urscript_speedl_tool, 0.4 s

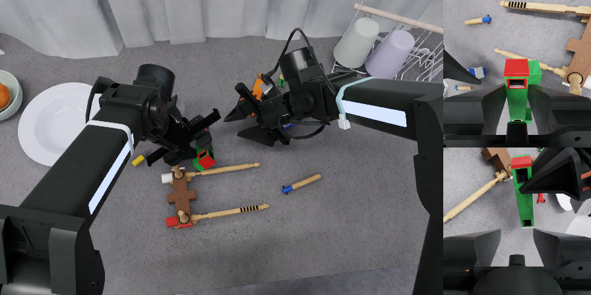R 33 628 306, -72 69 6, -63 -68 38, 46. L -32 638 255, 50 87 6, -80 48 -35, 26. Camera 756, 1 92 38, 100 -1 0

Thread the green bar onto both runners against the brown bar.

speedl(in_tool([0.005, 0.016, 0.018, -0.07, 0.03, -0.13]), a=5) # right
rq_move(124) # right
speedl(in_tool([0.016, -0.014, 0.008, 0.11, 0.10, 0.10]), a=5) # left
rq_move(255) # left
